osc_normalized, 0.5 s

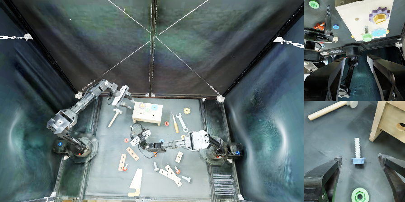R 118 104 65, 67 47 -57, 58 -81 0, 59. L 241 122 252, -24 -63 -74, 93 -37 1, 36. Camera -209 10 1240, 44 -2 -90, 1 -100 3

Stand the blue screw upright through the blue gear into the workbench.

[-0.001, 0.002, -0.006, 0.000, 0.000, 0.000, -0.94, 0.000, 0.000, -0.002, -0.002, -0.001, -0.005, -0.19]
